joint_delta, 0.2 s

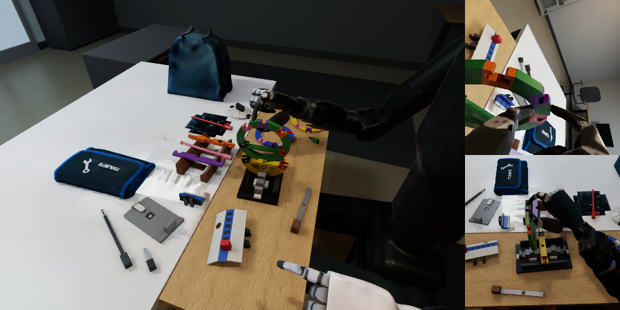R joints -32 -7 25 0 -44 -13 -5, 461 73 217, 40 86 -32, 38 16 91, 18, tips 9 93 176, 9 132 187, -6 89 119, -24 94 123, -44 99 121. L joints 30 38 12 -35 24 8 17, 297 364 148, 79 -36 -49, 61 39 69, 64, tips -14 88 177, -13 171 180, 3 103 116, 23 104 115, 41 111 118. Camera 312 608 570, 28 -72 -63, -93 -36 0

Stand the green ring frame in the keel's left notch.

R502509535550512480425482t500500500i500500500r500500500 L500500500500500500500503t500500500i500500500
